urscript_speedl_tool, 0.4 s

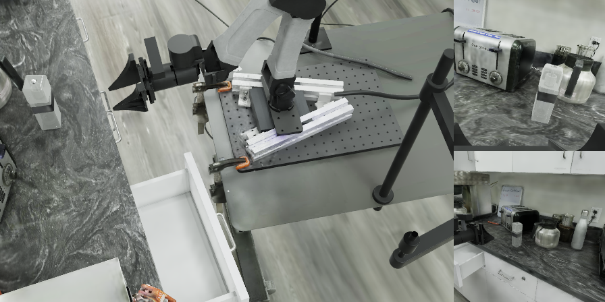R -258 1036 816, -96 5 -26, -27 -18 95, 50. Camera 1334, 0 84 54, 100 0 0

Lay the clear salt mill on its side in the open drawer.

speedl(in_tool([-0.028, 0.061, 0.112, -0.18, 0.13, 0.28]), a=5)
rq_move(27)
